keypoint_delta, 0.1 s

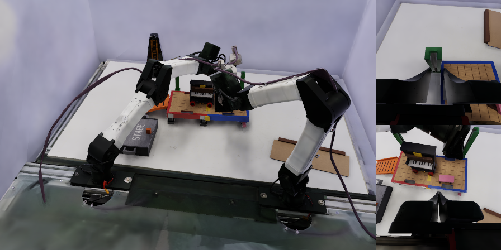R 127 729 1008, -4 47 88, 100 0 5, 0. L 218 788 1199, 93 36 -9, -9 -3 -100, 34. Camera 863, 0 63 77, 100 0 0

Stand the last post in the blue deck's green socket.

R500500500 L498477501502497500503495500
